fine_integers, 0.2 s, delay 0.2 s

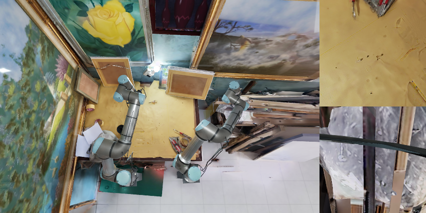R 678 -835 212, -3 -50 -86, 100 -5 -1, 53. L 598 148 403, -21 -27 -94, -79 61 1, 71. Camera -1 -1 1759, 38 -2 -93, -5 -100 0
67750,-83531,21202,19812,18785,-5440,5274,59844,14793,40284,12437,-25293,2097,7057

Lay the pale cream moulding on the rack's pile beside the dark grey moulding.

67644,-83207,21947,19809,18770,-5438,5326,59816,14806,40309,12433,-25292,2089,7064
